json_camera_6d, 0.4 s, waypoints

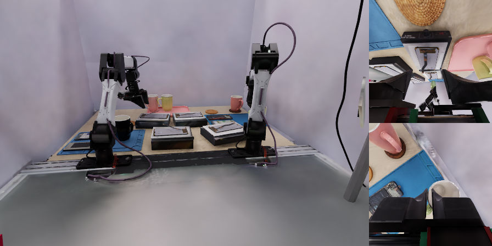R 427 -99 1148, 36 38 85, 88 16 -44, 10. L -239 -108 1094, 18 93 33, 6 -34 94, 86. Camera 419, 0 -93 -36
{"right": {"position": [0.427, -0.099, 1.148], "rotation": [0.307, -0.910, 0.279, 0.883, 0.163, -0.440], "gripper": 0.010}, "left": {"position": [-0.239, -0.108, 1.094], "rotation": [-0.982, 0.148, 0.113, 0.056, -0.345, 0.937], "gripper": 0.086}}

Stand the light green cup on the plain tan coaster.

{"right": {"position": [0.379, -0.177, 1.155], "rotation": [0.253, -0.922, 0.294, 0.921, 0.137, -0.365], "gripper": 0.000}, "left": {"position": [-0.239, -0.108, 1.094], "rotation": [-0.982, 0.148, 0.113, 0.056, -0.344, 0.937], "gripper": 0.086}}
